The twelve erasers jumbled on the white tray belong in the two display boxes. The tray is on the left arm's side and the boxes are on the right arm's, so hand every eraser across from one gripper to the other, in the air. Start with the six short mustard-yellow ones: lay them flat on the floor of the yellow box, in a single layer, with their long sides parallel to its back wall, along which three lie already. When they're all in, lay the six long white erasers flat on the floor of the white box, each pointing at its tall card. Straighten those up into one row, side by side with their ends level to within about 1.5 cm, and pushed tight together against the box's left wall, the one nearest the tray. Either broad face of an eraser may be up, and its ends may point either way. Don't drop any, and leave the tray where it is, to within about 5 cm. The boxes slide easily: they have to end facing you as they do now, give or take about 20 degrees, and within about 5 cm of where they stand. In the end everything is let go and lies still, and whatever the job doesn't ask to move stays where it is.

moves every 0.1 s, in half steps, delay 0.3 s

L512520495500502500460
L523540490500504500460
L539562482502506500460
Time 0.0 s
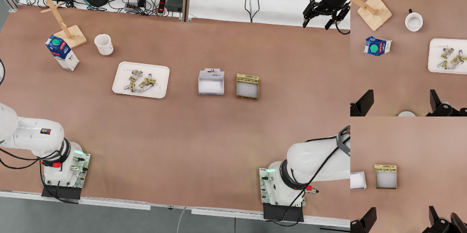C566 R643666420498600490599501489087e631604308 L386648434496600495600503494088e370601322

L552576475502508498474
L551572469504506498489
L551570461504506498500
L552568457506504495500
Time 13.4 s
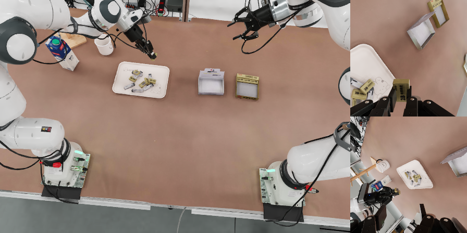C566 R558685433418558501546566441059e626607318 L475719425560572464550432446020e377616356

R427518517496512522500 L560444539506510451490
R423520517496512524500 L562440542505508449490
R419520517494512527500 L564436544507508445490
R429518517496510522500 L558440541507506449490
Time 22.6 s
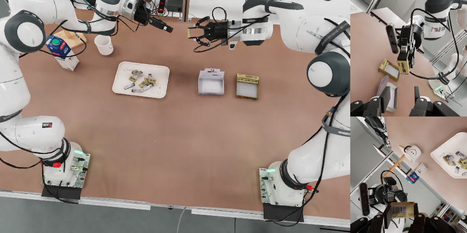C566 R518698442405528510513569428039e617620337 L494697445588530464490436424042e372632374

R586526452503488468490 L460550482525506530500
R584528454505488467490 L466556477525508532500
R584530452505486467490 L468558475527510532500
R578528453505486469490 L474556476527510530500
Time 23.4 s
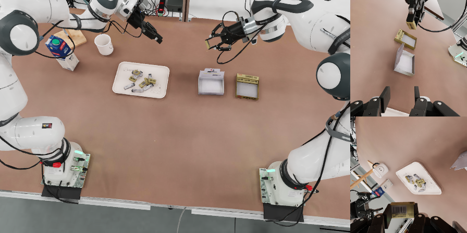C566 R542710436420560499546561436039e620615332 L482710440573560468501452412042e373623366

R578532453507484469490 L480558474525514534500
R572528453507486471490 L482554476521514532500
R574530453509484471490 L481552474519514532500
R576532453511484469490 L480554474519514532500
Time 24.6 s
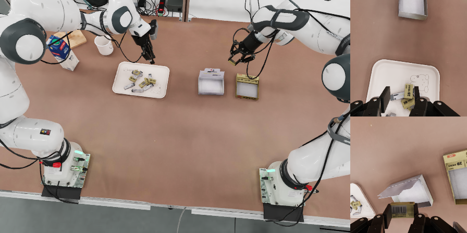C566 R577731426460591490585533458039e622612328 L470734429530593477497477403042e383618358

R566538458515480470490 L486552479511518533500
R561536460516482472490 L488550481509516529500
R555538461516482474490 L492546483507516528500
R547536464514484477490 L495544484504514524500
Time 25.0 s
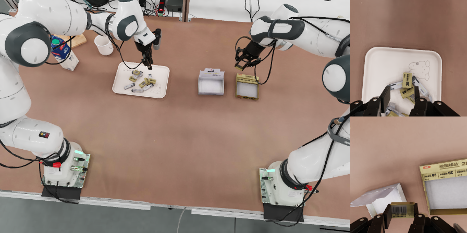C566 R589739423476597491593520468039e622612327 L466741425513597481492482402042e387618357

R539532464512486479490 L497542490502512520500
R529526469512488481490 L501538492501510516500
R518522474511492487490 L506532497501506512500
R506520479509494491490 L508526501499504508500
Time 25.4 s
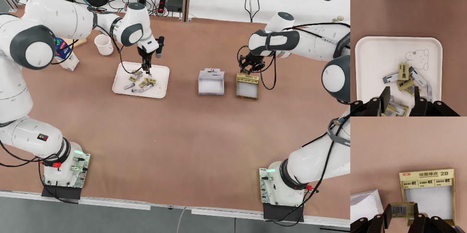C566 R598747421490599495597508477039e621612327 L464745422501599484488484402042e390618356

R502518482508496495490 L510520503499504506500
R501516486506496495490 L512518503499504506500
R499518488506496495490 L514516505500504504500
R499520490506496495490 L514516505500504504500
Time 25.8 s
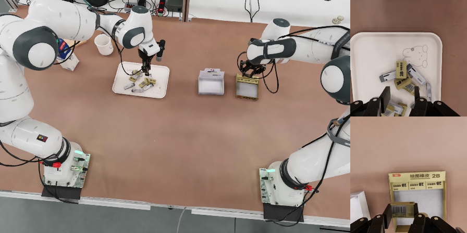C566 R600751419496600497598503481039e620612327 L463747421498599484488484402042e391619356

R497522490506498495490 L516514505
R497518488 L515512507
R497512488 L511508507
R497506490 L505502508
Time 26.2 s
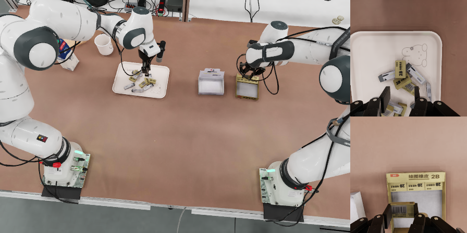C566 R600753419499600498598501482039e620612327 L463748421496599484487484402042e392620357

R499502490 L500498504
R499500490 L496496500
R497500488 L496494498
R497496490 L496496496
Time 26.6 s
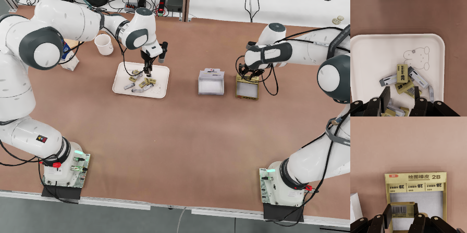C566 R600755419499600499598500482039e619613328 L465750422496599484487483402042e393621358

R499494492 L496496496
R501490494 L496496496
R504488496 L496496496
R502490498 L496496496
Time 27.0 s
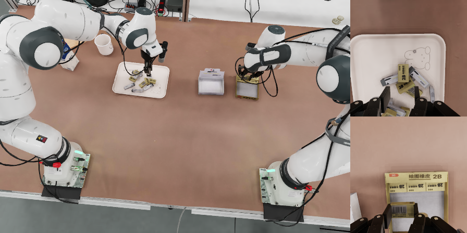C566 R600756418500600500598500482039e619613328 L465750422496599484487483402042e393622358

R500494498 L496496496
R500498498 L496496496
L496496496
L496496496
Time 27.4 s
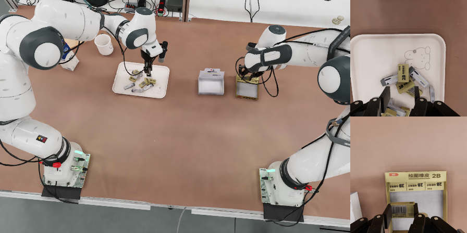C566 R600755418499600501598501482039e619612327 L465750422496599484487483402042e393622358

L496496496
L496496496
L498498496
L498500496
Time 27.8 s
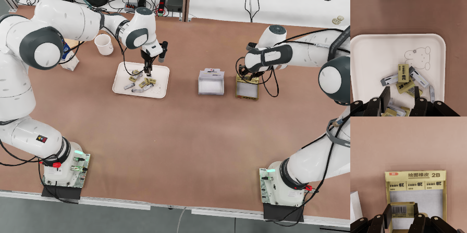C566 R600755418500600501598501482039e619612327 L465750422496599484487484402042e393622358

L498502496
hold
hold
hold
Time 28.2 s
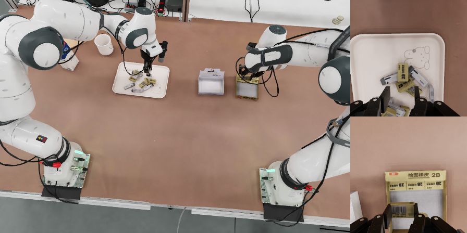C566 R600755418500600501598501482039e619612327 L464749422495599484487484402042e393621358

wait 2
R500518500498498500490 L516526501502502502500
R498530498496498500490 L528550497504502504500
R498542498 L538568497505502506500
R498538500 L538564499
R499544506 L532564501
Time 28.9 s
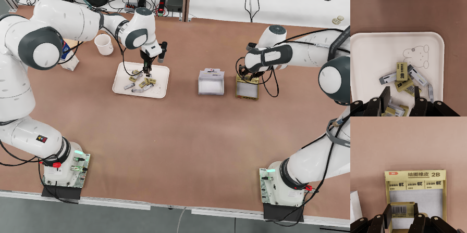C566 R600755417500600500598500482039e619612327 L464750422494599485486484402042e393622358

R497546512 L523558508
R495540516 L515548515
R494538519 L513546515
R492534519 L515546515
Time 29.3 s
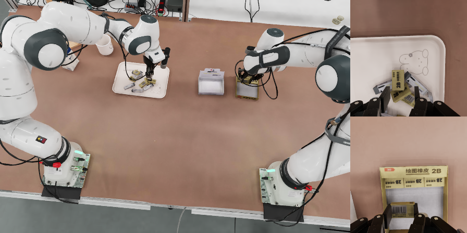C566 R601760415500600497598499482039e618614330 L466757419493599485485484402042e395624360

R492526521 L515542513
R492524523 L515538511
R494524525 L515534509
R494526525 L515532509
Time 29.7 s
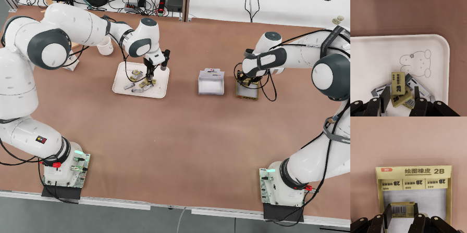C566 R600764414501600497598499483039e618616332 L466760419493599485485484402042e396625361

R494528527 L513532509
R494530527 L513532509
R494524525 L511530509
R494520523 L513528509
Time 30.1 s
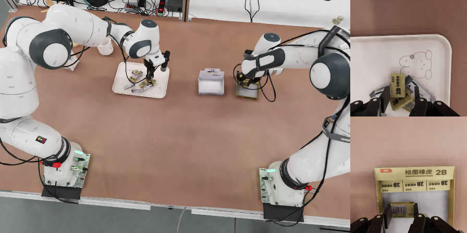C566 R600766415501600497598499483039e617617333 L466762419493599485485484402042e396626362

R496514522 L513526509
R496510520 L513524509
R496508520 L513524509
R496508520 L513522507
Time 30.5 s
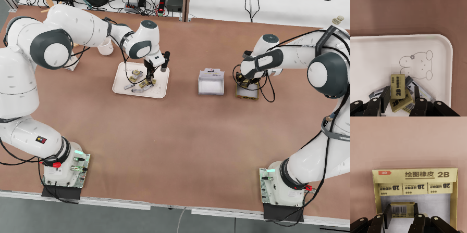C566 R600768415501600497598498483039e617618335 L466763419493599485485484402042e397627362

R495510516 L511516507
R495508512 L509508509
R497506506 L505500510
R496502502 L503496508
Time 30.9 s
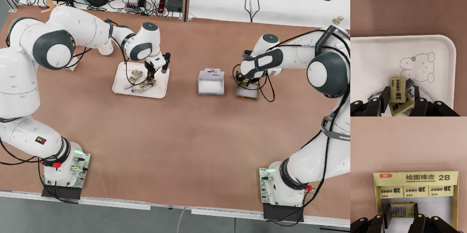C566 R600768417501600498599499483039e617618335 L467765419492599486486485402042e398628363

L500496504
L498496498
L496498496
L495498494
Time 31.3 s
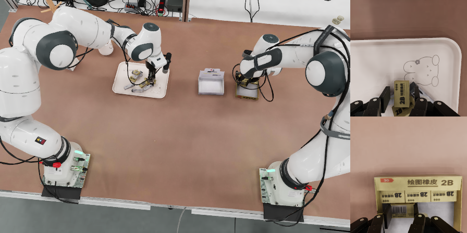C566 R600769418499600499599500483039e617619337 L468766420493599487486486402042e399629363

L495498494
L496498496
L498498496
hold
hold
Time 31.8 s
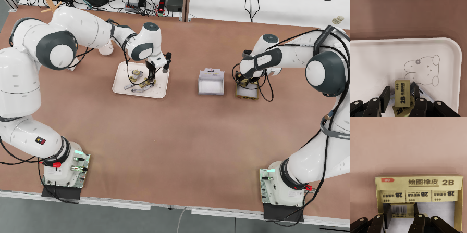C566 R600769418499600499599500483039e617619337 L468766420492599486486485402042e399629363

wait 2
R502498498500500500514 L500498498500500500460
L500498498500500500460
L500498498500500500460
R502500498500500500496 L500498498500500500475
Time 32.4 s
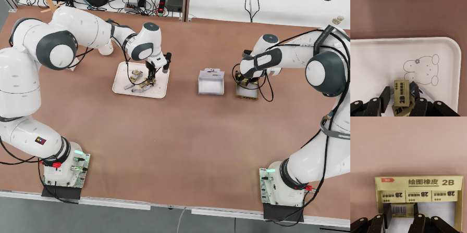C566 R600769418499600499599500483039e617619337 L468766420492599486486485402041e399629363

R502500498500500500489 L500498498500500500480
R502500498500500500490 L500498498500500500481
L500498498500500500481
hold
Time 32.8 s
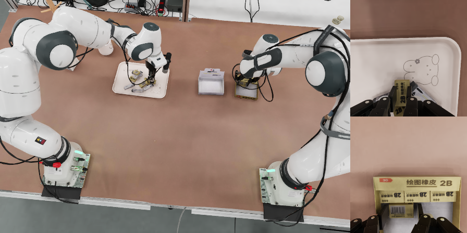C566 R600769418499600499599501483040e617619337 L468766420492599486486485402019e399629363

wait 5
R502490498 L498478502
R500480498 L500456504
R500460498 L502438504495494488490
R500440498 L505424506490486479490
R500410496498500502500 L506418503481480466490
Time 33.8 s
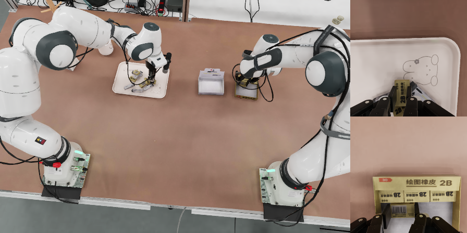C566 R600770418499600499599501483042e617619336 L468765420492599486486485402019e398628363

R501388492498502504500 L504416502476476458490
R495372490500510518500 L506418501474476454490
R489366491501518530500 L510420499474476452490
R479370490500524540517 L520422500475476452490
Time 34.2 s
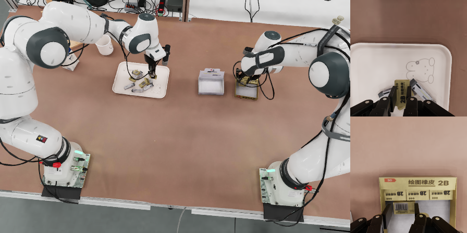C566 R599761420498600500598502483042e619616332 L470753422505598481493481402019e392624362

R471378489500524544517 L526422502475476452490
R453388492500524544516 L533424505477474452490
R439394496498524544500 L535424509477474452490
R422406501496524545500 L537424513477474450490
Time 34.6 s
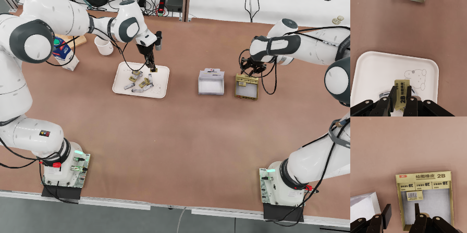C566 R597745421482598502595518473050e622610323 L472743424526592472500471404019e384622362

R412412504496522547500 L538424517477474450490
R409426510496520545500 L540430520479476452490
R409436514496518545500 L540436524480476454490
R425450513495514535500 L534452521484482461490
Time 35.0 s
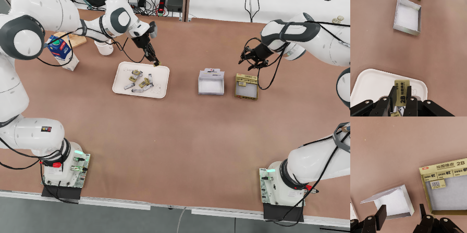C566 R587729422457590508581542459058e624606316 L478730426553578466505457410019e378621363

R423454517495512535500 L538458525484482461490
R416452522496514539500 L543458530484480457490
R424456521495510535500 L541464530486482461490
R420458523495510535500 L541460534484480457490
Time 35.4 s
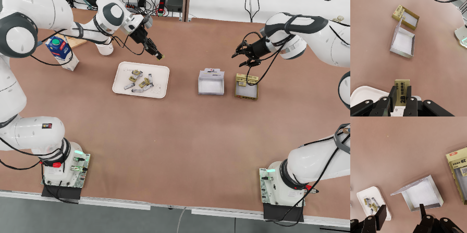C566 R575723423441580512566557451058e624606314 L482721428568565466505449414019e374621363

R414458528494510539500 L544456540484478455490
R422464529495508535500 L540460541486480459490
R417468532493508537500 L540456544486480457490
R411466536494508541500 L545450550486478453490
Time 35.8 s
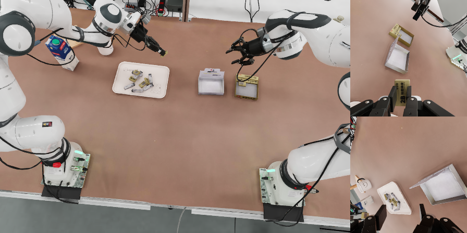C566 R565717425429568517551567446058e623606314 L488715429580550467503441419019e371622365

R419472534493506535500 L541456548488480457490
R415470536493506537500 L541454550486478455490
R409466538494508541500 L541450554486478453490
R419466536495506537500 L535456551488480457490
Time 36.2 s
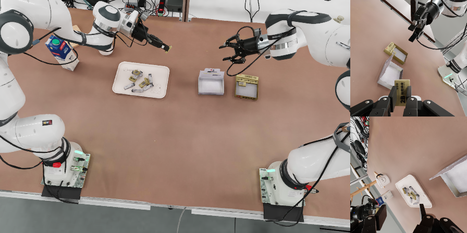C566 R554712427419555521535573441058e623607317 L493709431589534470499436424019e368625369

R415466536494504539500 L535456553488480457490
R409464537494504543500 L535454555486478455490
R417466534495504537500 L529460552488480459490
R413468536496502539500 L527464550491480463490
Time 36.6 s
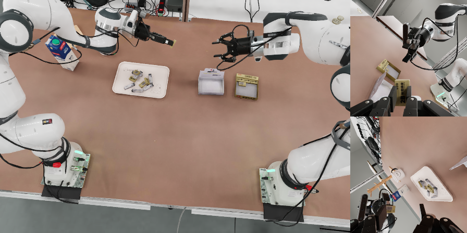C566 R544708430412541524518576438058e621609321 L498703434595518474493431428019e366630372

R409464537494502543500 L523468550491480465490
R417466534496502539500 L519472549491482469490
R421470533495500537500 L510482543494484476490
R427472531497500532500 L504492540496486482490
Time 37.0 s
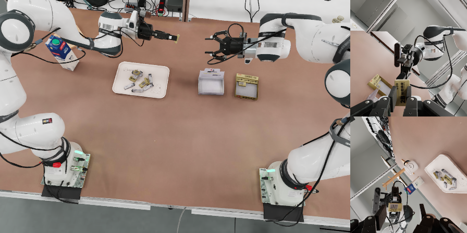C566 R533704433407524527501577436058e620611326 L503697436598502478486429431019e364634376

R432472530497500530500 L499496536497488486490
R438474528497500528500 L499498534497488488490
R452480523498498520500 L499498532497488490490
R456480520500496518500 L499498532497488490490
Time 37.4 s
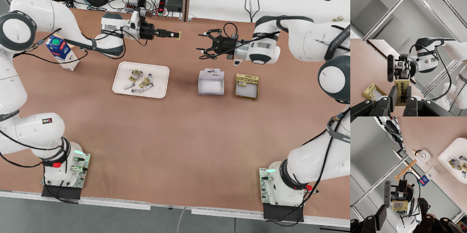C566 R524701435405511529488574434058e619615331 L504695438598496480483429432019e363637378

R459480518499496516500 L498502526499490492490
R459480518499498516500 L500504518499494494490
R459482516499498516500 L501506512
R459482516499496516500 L503504506
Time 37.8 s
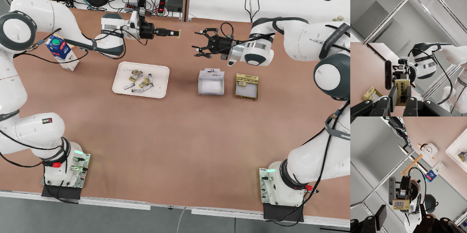C566 R520699437405504530482572434058e618617334 L504694440598492483483429432019e363638379

R459482516499496516500 L504500502
R463484515499496514500
R469486515501496512500
R473488513501496510500
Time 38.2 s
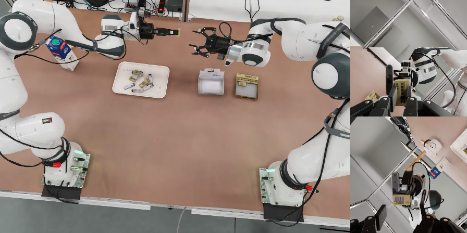C566 R517698437405499530478571433058e618618335 L504695442598490485482429432019e362641380

R477488512501498508500 L500502496
R477488510501498508500 L498502496
R477488510501496506500 L498502496
R481492508501496506500 L498502496
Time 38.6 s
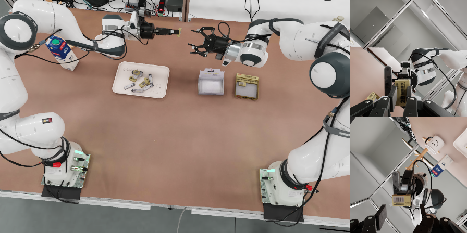C566 R516697438405497531476571433058e617619337 L504694442598490485482429432019e362641380

R487498507 L498502496
R494502505 L498502496
L498502496
L498502496
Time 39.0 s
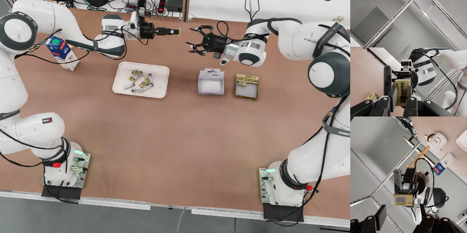C566 R513696439405494530475571434058e617620338 L504694442598490485482429432019e362641380

R502496496 L498502496
R504496496 L498502496
R504496496 L498504496
R504496496 L500504496
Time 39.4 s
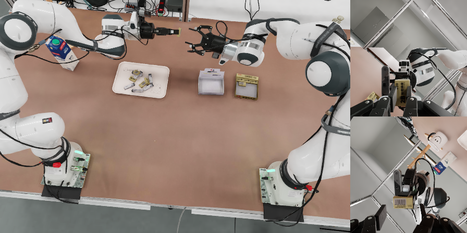C566 R513696440405494529475570433058e616621339 L504694442598490485482429432019e362641380

R504496496 L500504496
R504496496 L501504494
R504496496 L502502496
R504496496 L502500496
R504496496
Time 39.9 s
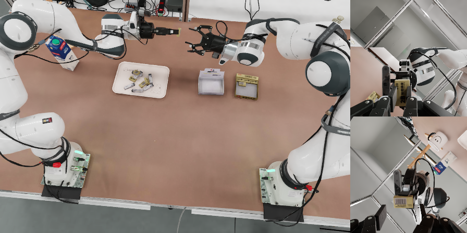C566 R513696440405494529475570433058e616621339 L504695442598491485483429431019e362640380

R504498496
R504500496
R504502496
R504504496
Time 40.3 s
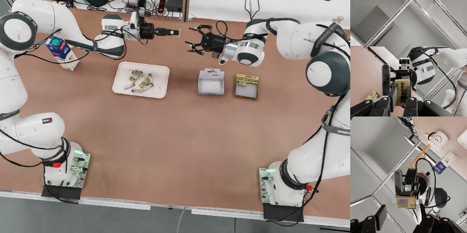C566 R513696440405493529475570433058e616621339 L504695442598491485483429431019e362640380

R504504496
R502504496
R502504496
R502502496
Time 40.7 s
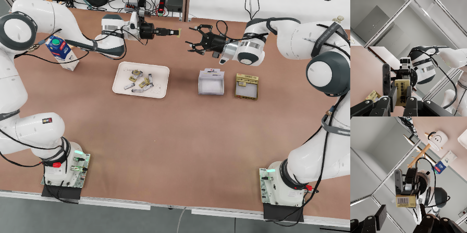C566 R513696439404494529475570433058e617621339 L504695442598491485483429431019e362640380

hold
hold
hold
hold
hold
